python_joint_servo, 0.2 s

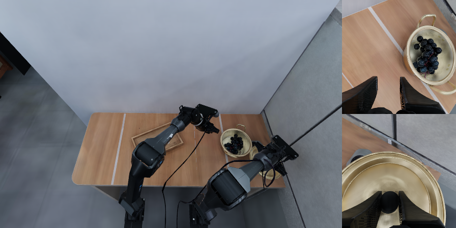R joints -55 90 -64 -3 44 6, 211 -460 140, 23 -37 -90, -84 -54 0, 23. L joints -38 114 -96 -24 53 8, 362 -193 142, 16 -51 -85, -58 -74 34, 32. Camera -101 -31 955, 56 4 -83, 5 -100 -1
right.servo_j([-0.966, 1.566, -1.111, -0.055, 0.772, 0.101])
right.gripper.move(0.023)
left.servo_j([-0.658, 1.994, -1.676, -0.411, 0.922, 0.133])
left.gripper.move(0.032)

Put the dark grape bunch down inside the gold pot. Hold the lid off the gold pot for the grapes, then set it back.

right.servo_j([-0.836, 1.529, -1.035, -0.104, 0.691, 0.133])
right.gripper.move(0.016)
